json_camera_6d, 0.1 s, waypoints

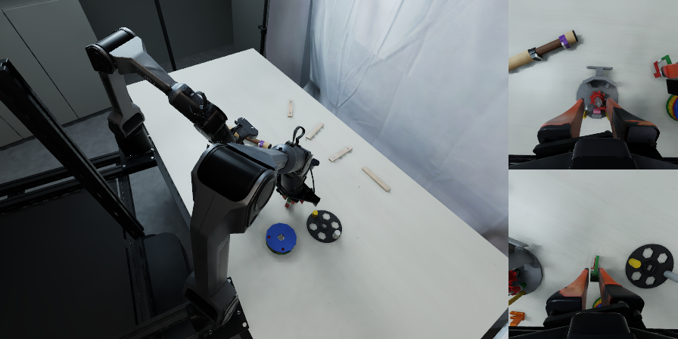R 110 81 744, 8 49 87, 81 48 -34, 13. L -44 -18 767, 25 42 87, 58 65 -48, 35. Camera 688, 1 -61 -79
{"right": {"position": [0.110, 0.081, 0.744], "rotation": [0.580, -0.733, 0.355, 0.811, 0.476, -0.341], "gripper": 0.013}, "left": {"position": [-0.044, -0.018, 0.767], "rotation": [0.770, -0.633, 0.077, 0.585, 0.653, -0.481], "gripper": 0.035}}

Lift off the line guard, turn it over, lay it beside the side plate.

{"right": {"position": [0.112, 0.084, 0.745], "rotation": [0.576, -0.736, 0.355, 0.813, 0.471, -0.343], "gripper": 0.000}, "left": {"position": [-0.041, -0.016, 0.766], "rotation": [0.766, -0.639, 0.073, 0.585, 0.644, -0.493], "gripper": 0.036}}
